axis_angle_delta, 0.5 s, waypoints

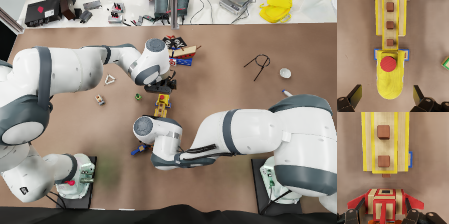R 139 112 53, 0 0 -100, -16 -99 0, 63. L 413 66 123, -1 -1 -100, 15 99 -1, 86. Camera 10 0 946, 31 4 -95, 1 -100 -4

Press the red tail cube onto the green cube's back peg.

right position: 0.0 -0.3 0.4; rotation: -0.56 -0.71 0.43 0.3; gripper: 2.3
left position: 0.6 0.1 -0.2; rotation: 0.62 -0.60 -0.51 1.3; gripper: 8.6
